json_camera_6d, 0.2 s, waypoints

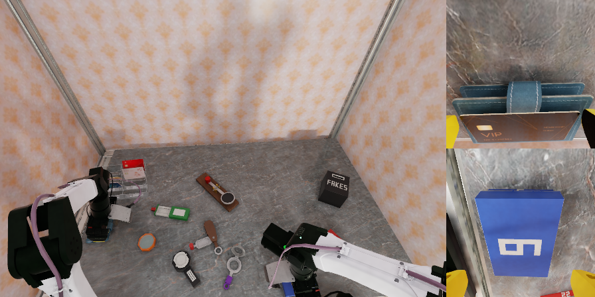R 227 380 647, 22 69 69, -11 -69 72, 78. L -434 274 807, -24 70 67, 12 71 -69, 92. Camera 800, -1 -69 -72
{"right": {"position": [0.227, 0.380, 0.647], "rotation": [-0.969, 0.232, 0.080, -0.105, -0.688, 0.718], "gripper": 0.078}, "left": {"position": [-0.434, 0.274, 0.807], "rotation": [0.962, 0.084, 0.260, 0.125, 0.711, -0.692], "gripper": 0.092}}

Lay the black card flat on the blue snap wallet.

{"right": {"position": [0.228, 0.380, 0.646], "rotation": [-0.969, 0.233, 0.080, -0.106, -0.687, 0.719], "gripper": 0.079}, "left": {"position": [-0.434, 0.261, 0.792], "rotation": [0.962, 0.084, 0.260, 0.125, 0.711, -0.692], "gripper": 0.093}}
